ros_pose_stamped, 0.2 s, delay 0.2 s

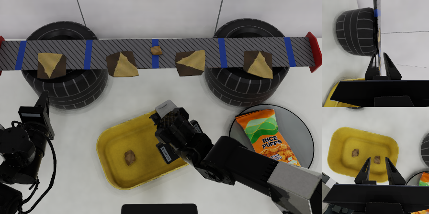R 280 -14 103, 52 36 -78, 59 -81 1, 42. L 338 272 178, 98 1 -20, 20 -6 98, 23. Camera 5 -2 851, 42 1 -91, 1 -100 0
right_pose: {position: {x: 0.2804, y: -0.0140, z: 0.1026}, orientation: {x: -0.895, y: -0.294, z: -0.321, w: 0.098}}
right_gripper: {position: 0.0422}
left_pose: {position: {x: 0.3383, y: 0.2725, z: 0.1781}, orientation: {x: 0.562, y: 0.534, z: 0.461, w: 0.432}}
left_gripper: {position: 0.0234}

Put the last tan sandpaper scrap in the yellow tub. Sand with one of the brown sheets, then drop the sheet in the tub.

right_pose: {position: {x: 0.3569, y: -0.0121, z: 0.2043}, orientation: {x: -0.856, y: -0.279, z: -0.413, w: 0.136}}
right_gripper: {position: 0.0424}
left_pose: {position: {x: 0.3422, y: 0.2788, z: 0.1891}, orientation: {x: 0.531, y: 0.539, z: 0.467, w: 0.457}}
left_gripper: {position: 0.0233}
